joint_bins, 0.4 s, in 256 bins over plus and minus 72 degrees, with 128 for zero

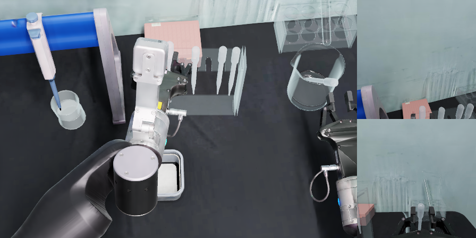R joints 4 42 -27 -91 35 -23 -23, 553 -284 178, 99 4 16, 4 -100 -1, 24. L joints -46 16 54 -96 -60 28 51, 604 12 248, 94 -17 -30, -18 -98 0, 26. Camera 85 10 1064, 45 -2 -89, -4 -100 0

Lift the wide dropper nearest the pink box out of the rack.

128 128 128 128 128 128 128 90 125 125 129 137 130 126 123 76
